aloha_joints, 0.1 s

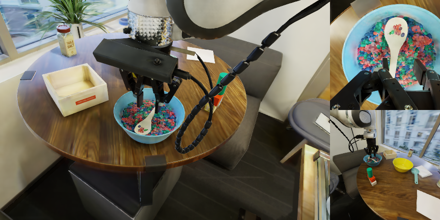R joints 17 17 3 -96 -1 113 99, 608 212 81, -1 -1 -100, 98 17 -1, 43. Camera 412 518 396, 33 -67 -67, -85 -52 10
[0.298, 0.301, 0.045, -1.672, -0.024, 1.964, 1.727, 0.49]

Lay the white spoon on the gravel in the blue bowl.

[0.298, 0.262, 0.044, -1.570, -0.016, 1.830, 1.722, 0.75]
